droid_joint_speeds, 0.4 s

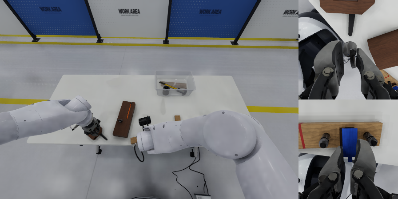R joints 17 -102 -54 -82 82 41 0, 411 8 44, 33 -2 -94, 23 -97 10, 19. L joints -28 -46 55 -88 -106 49 -2, 422 326 107, 0 1 -100, 86 -51 0, 17. Camera 174 14 808, 56 2 -83, 3 -100 -1

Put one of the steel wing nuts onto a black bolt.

[-0.07, -0.01, -0.02, 0.04, -0.01, 0.00, -0.03, 0.87, 0.00, 0.00, 0.00, 0.00, 0.00, 0.00, 0.00, 1.00]
